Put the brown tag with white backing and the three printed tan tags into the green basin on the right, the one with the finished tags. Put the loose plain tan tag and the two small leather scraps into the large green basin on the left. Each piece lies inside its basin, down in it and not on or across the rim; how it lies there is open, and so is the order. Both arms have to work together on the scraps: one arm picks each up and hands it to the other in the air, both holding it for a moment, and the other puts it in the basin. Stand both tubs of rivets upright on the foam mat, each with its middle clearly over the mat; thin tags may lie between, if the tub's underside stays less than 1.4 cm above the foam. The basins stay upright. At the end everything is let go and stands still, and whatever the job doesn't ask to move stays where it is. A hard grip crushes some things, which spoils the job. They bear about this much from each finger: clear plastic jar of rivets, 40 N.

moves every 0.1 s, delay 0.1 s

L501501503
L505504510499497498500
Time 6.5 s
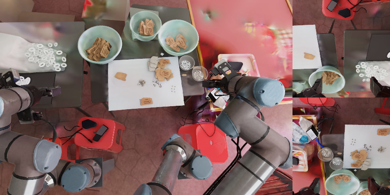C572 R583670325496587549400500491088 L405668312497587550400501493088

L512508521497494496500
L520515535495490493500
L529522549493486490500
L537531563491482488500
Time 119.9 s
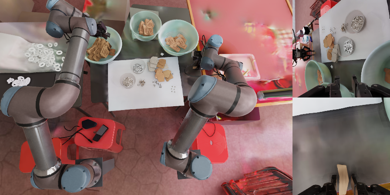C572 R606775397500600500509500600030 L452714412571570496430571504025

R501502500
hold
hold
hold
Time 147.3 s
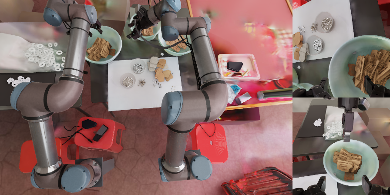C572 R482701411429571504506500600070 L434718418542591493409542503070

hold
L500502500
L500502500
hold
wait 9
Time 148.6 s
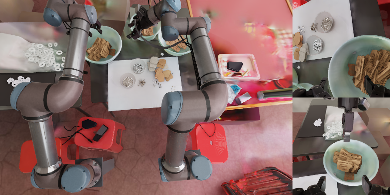C572 R482701411429571504506500600070 L434718418542591493409542503070

hold
hold
hold
hold
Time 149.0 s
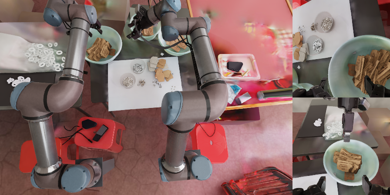C572 R482701411429571504506500600070 L434718418542591493409542503070

done
